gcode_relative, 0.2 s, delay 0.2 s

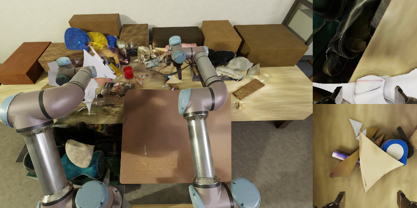R 853 -147 90, 0 -20 -98, 100 0 0, 88. L 678 602 52, -6 -1 -100, 89 46 -6, 88. Camera -108 36 922, 63 1 -78, -1 -100 -2

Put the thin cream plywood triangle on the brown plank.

T1 G91 G1 X-1.1 Y-2.7 Z-8.8 A4.8 B-3.3 C-6.0 S59.2
